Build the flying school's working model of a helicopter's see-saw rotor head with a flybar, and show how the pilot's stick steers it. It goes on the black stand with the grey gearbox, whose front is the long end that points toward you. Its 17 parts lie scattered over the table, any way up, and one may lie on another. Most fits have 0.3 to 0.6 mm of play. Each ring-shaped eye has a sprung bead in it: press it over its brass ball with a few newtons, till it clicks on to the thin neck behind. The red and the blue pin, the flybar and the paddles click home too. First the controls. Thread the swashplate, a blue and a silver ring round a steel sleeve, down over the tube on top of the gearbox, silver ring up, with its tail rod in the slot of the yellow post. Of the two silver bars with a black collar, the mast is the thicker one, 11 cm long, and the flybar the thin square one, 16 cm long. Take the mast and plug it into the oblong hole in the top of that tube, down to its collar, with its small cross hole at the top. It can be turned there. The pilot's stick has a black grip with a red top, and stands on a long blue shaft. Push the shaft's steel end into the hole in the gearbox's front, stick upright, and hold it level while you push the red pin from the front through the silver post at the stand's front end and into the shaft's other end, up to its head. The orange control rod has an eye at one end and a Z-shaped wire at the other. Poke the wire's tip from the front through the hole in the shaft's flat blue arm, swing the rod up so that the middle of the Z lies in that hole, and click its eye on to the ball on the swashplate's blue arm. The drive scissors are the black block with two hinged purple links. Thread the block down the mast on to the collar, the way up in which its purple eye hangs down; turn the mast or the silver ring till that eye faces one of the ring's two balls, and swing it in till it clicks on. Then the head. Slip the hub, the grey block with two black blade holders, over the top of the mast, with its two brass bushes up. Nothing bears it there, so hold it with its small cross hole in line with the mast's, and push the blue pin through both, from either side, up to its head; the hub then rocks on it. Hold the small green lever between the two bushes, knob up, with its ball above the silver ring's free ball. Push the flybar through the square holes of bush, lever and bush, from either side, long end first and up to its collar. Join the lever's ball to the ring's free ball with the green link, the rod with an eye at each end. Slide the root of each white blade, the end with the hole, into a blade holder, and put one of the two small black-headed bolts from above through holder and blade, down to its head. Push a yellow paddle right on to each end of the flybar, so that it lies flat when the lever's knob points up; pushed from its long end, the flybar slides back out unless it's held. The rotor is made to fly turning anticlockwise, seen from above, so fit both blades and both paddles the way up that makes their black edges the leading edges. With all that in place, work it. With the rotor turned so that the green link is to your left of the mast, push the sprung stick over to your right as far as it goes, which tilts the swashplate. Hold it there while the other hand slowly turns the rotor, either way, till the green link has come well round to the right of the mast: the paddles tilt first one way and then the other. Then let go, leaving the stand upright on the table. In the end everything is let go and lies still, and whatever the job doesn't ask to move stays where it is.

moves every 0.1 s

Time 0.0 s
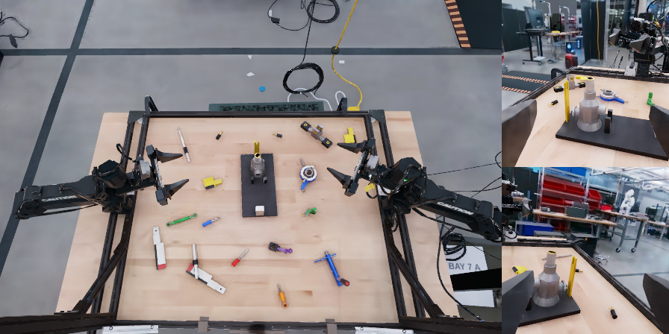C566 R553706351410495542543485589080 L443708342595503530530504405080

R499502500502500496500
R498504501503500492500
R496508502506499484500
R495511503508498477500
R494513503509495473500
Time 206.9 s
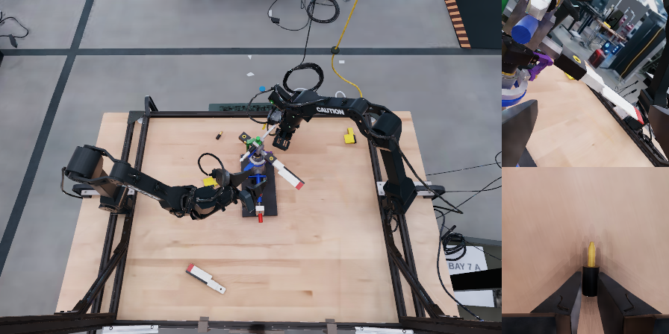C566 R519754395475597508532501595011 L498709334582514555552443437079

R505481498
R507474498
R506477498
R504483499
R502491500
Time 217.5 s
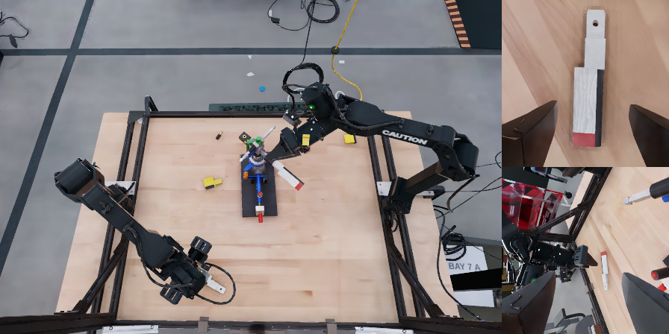C566 R506684337419546464532587538048 L452740268522597488451500413050

R495496491526485508500
R496497491525485508500
R496496491526485508500
R496496491526484508500
R497496491525484508500
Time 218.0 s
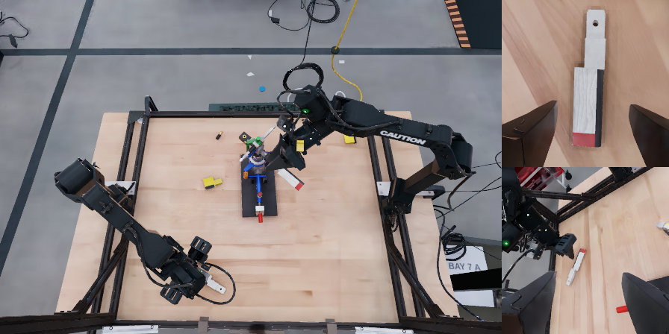C566 R503682332423551463500560580048 L452740268522597488451500413050

R497496491525483508500
R497497491525483508500
R497497490524483509500
R498497490524483509500
R498497490524483509500
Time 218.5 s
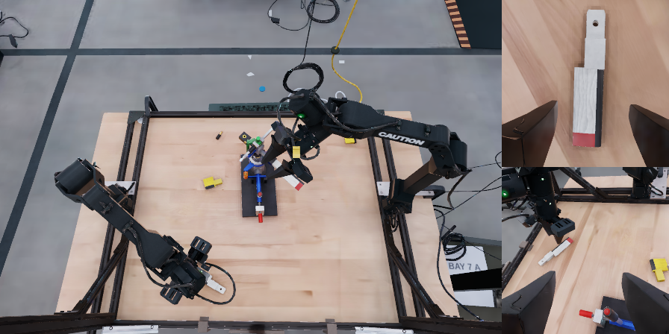C566 R502680328426555461467520592048 L452740268522597488451500413050

R498497490524482509500
R499497490524482509500
R499496490524482508500
R499496491523482508500
R499497490523481509500
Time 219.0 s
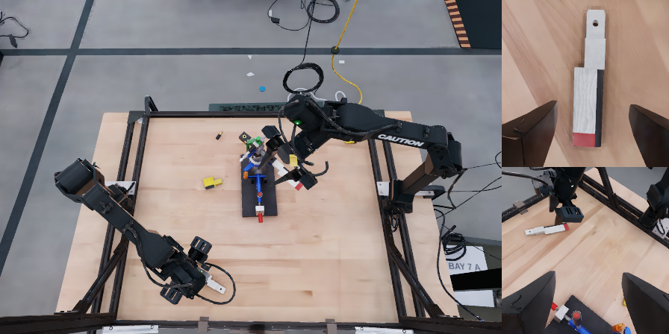C566 R501678322430560461438478576048 L452740268522597488451500413050

R500498490522482509500
R500497492521483508500
R500498494514488505500
R500499495509492503500
R499500498504496502500
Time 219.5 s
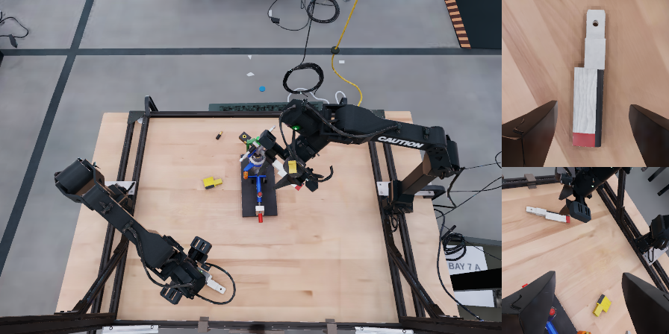C566 R501677319432562460428455552048 L452740268522597488451500413050

hold
hold
hold
hold
L500502500499500498500
L501502501498500496500
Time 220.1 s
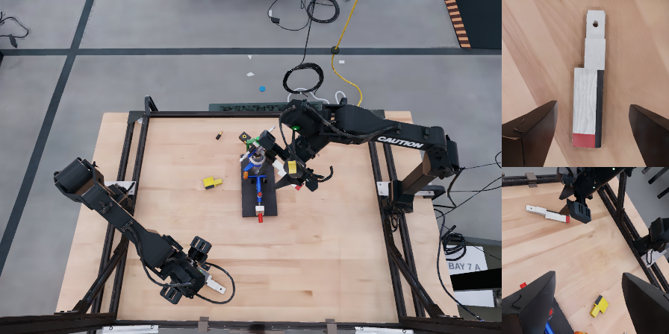C566 R501677319433562460427453550048 L452740268523597487451500413050

L500507501496501492500
L499510501494501488500
L501514501493500487500
L503516500494500488500
L505518498496500493500
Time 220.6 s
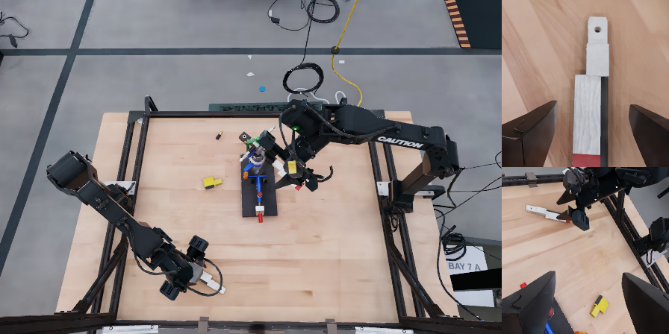C566 R501677319433562460427453550048 L453747268541589477451500413050

L507518497498500496500
L507515497
L505512497
L504507498
L503505499
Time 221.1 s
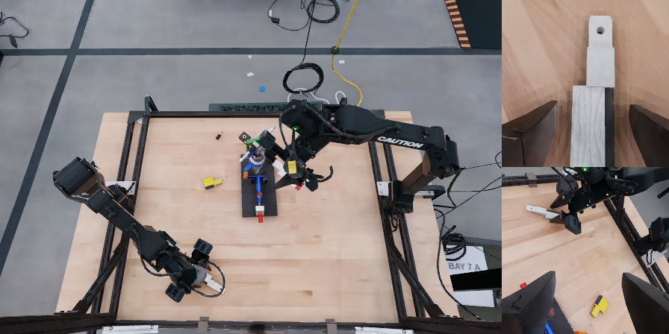C566 R501677319433562460427453550048 L456753267543587476451501413050

L501502499500501500460
L500502500500501500460
L500500499500500500462
L500500500500500500471
L499500500500500500472
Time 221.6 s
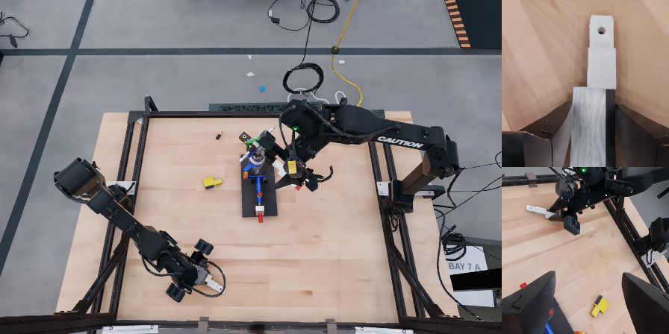C566 R501677319433562460427453550048 L456753267543587476450501413029

L499501500500500500472
L497496502
L495491503
L491483504
L488479506
